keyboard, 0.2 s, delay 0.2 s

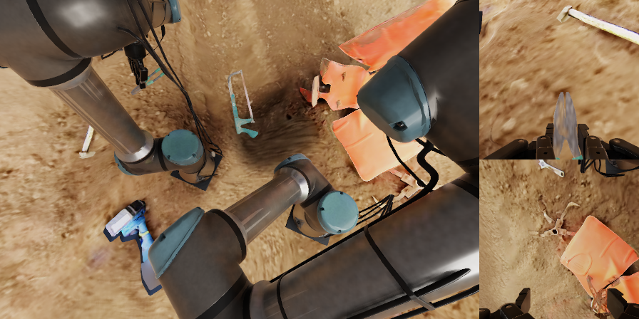R 404 318 210, 58 81 10, -72 46 52, 87. L -430 709 583, -18 87 -45, -65 24 72, 31. Camera 995, -1 95 32, 100 1 0

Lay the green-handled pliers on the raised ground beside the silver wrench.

L> d69 f2 w12 i1 e8 j1 x31
